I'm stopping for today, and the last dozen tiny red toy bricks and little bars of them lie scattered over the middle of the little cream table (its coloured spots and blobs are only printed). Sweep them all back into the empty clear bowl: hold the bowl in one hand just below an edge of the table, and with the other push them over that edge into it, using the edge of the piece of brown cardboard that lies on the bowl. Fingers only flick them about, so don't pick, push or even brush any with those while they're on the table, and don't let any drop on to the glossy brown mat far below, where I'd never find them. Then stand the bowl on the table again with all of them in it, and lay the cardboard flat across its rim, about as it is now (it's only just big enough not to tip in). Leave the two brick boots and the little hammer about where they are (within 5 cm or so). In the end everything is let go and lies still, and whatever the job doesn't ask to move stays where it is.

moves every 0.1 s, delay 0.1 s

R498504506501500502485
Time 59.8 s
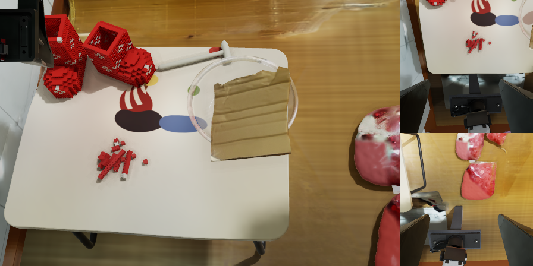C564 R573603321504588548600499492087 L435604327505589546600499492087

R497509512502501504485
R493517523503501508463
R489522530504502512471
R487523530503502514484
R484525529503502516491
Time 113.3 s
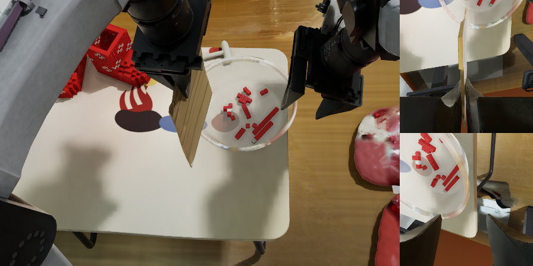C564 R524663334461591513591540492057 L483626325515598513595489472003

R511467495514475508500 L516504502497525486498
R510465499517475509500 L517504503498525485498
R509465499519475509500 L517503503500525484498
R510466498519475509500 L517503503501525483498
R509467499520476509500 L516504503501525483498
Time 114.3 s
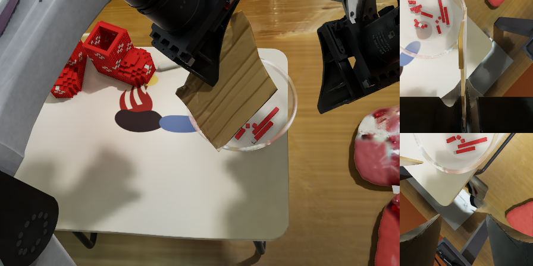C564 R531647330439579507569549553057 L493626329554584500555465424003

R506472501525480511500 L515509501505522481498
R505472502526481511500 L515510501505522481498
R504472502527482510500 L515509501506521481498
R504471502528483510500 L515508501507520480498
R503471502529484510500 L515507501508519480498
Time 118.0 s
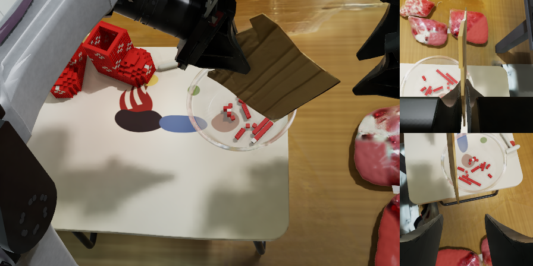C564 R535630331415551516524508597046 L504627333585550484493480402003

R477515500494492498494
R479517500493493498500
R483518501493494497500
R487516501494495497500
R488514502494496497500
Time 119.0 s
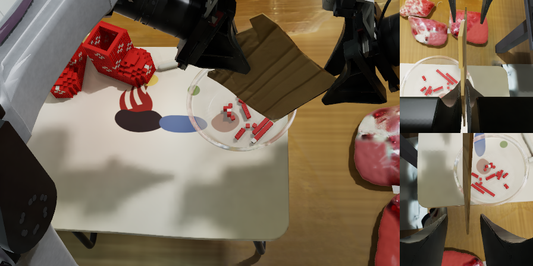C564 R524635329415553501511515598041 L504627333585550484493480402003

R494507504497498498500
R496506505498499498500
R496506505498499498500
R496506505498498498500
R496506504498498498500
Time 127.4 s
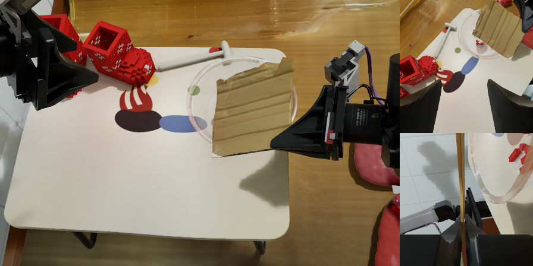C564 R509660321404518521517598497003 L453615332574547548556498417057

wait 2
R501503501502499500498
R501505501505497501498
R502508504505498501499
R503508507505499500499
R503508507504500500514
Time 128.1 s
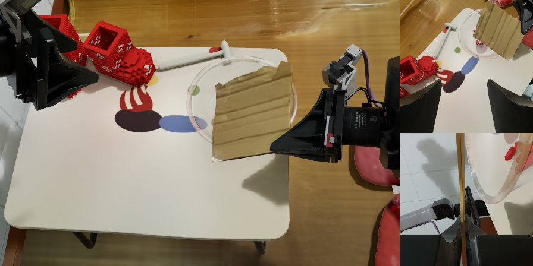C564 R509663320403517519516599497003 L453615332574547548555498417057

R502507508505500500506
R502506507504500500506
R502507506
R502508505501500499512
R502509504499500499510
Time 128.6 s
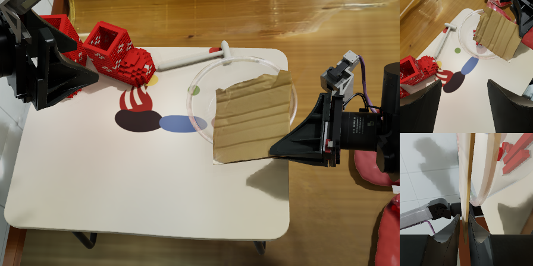C564 R509667320403516518516599496014 L453615332574547548555498417057

R502505505501501499516
R502501507504501500511
R502499508504501500506
R502500506
R502499505
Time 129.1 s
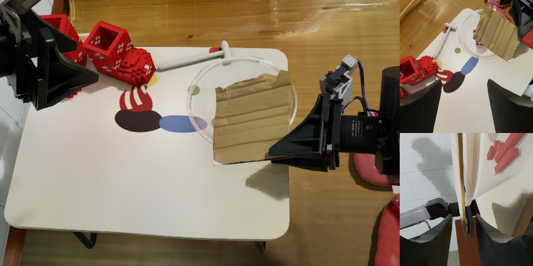C564 R509669320403517518516599496029 L453615332574547548555498417057

R501499505
R501499505
R501499505
R501499504
R501499503
R501500502
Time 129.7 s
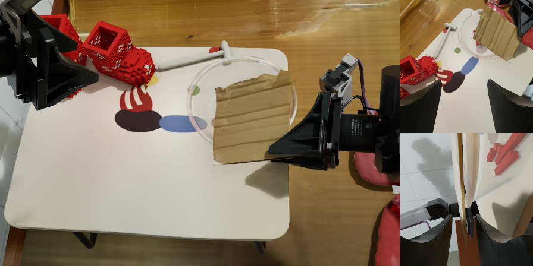C564 R509669320403516518516599496029 L453615332574547548555498417057

R505500499500502500500
R510500496498505500500
R518500489495509500500
R524500481493512501500
R527495480495514500500
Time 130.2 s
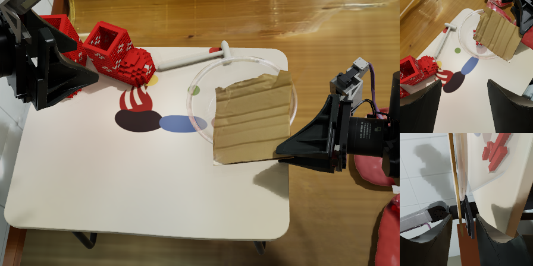C564 R515670318405517525515598490029 L453615332574547548555498417057

R527491482498515500500
R525483486504514498500
R524478490509514497500
R523472494514513495500
R522472494516513494500
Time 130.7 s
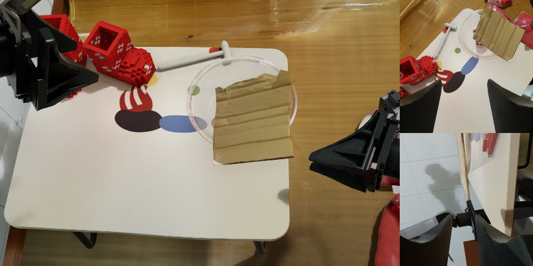C564 R527663315412516546514599493029 L453615332574547548555498417057

R516477494513510495500
R511484494509507497500
R505492495504504499500
R501497494
R498499493
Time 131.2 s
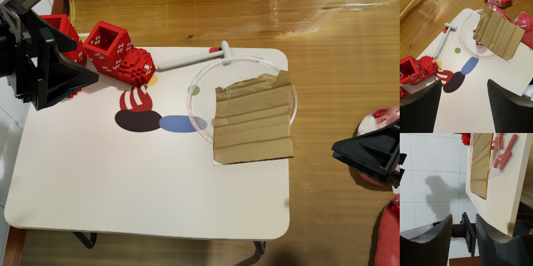C564 R532656316418513556518598505029 L453615332574547548555498417057

R498500493
R498499494
R498499494
R499499496
R500500498
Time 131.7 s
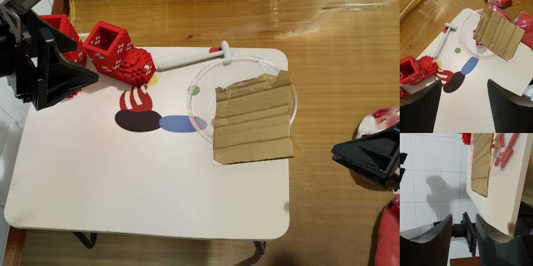C564 R532656315418512556518598505029 L453615332574547548555498417057

hold
hold
hold
hold
hold
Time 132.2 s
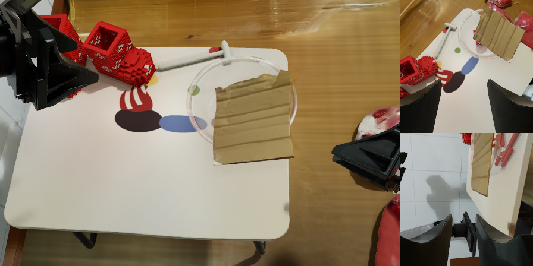C564 R532656315418512556518598505029 L453615332574547548555498417057

hold
hold
hold
hold
hold
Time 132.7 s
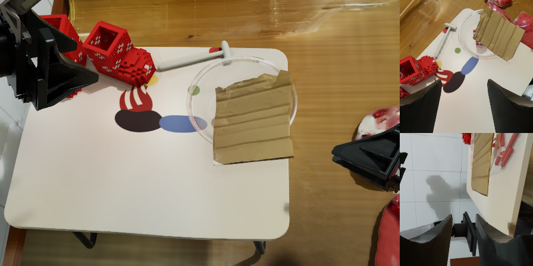C564 R532656315418512556518598504029 L453615332574547548555498417057

hold
hold
hold
hold
hold
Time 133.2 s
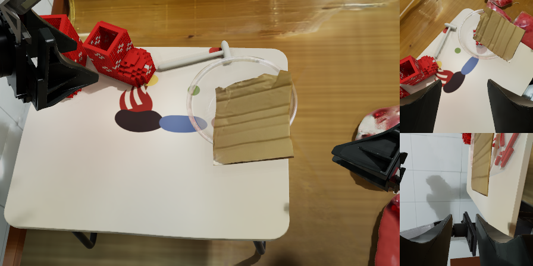C564 R532656315418512556518598504029 L453615332574547548555498417057

done
